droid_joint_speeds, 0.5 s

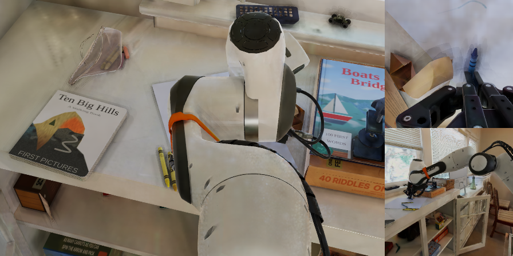R joints -1 42 11 -69 -14 137 12, 855 90 21, 45 1 -89, -1 100 1, 6. Camera 137 4 761, 64 19 -75, 29 -96 0

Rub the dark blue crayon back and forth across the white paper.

[0.08, 0.05, 0.00, 0.09, 0.00, -0.04, -0.01, 1.00]
